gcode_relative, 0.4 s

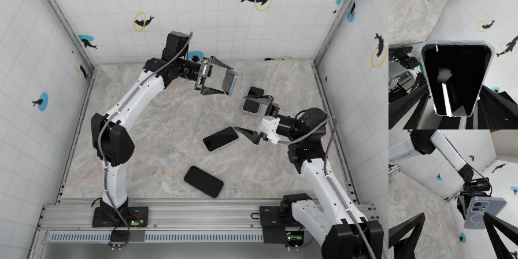R 236 -125 330, 32 95 6, 63 -26 73, 93. L 357 -82 342, -21 -96 -20, 65 -29 70, 75. Camera -163 -14 951, 49 5 -87, 1 -100 -5

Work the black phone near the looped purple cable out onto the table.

T1 G91 G1 X4.2 Y9.3 Z0.5 A0.4 B-0.3 C-0.1 S93.0
T2 G91 G1 X0.5 Y0.0 Z-0.7 A0.0 B0.0 C0.0 S34.4
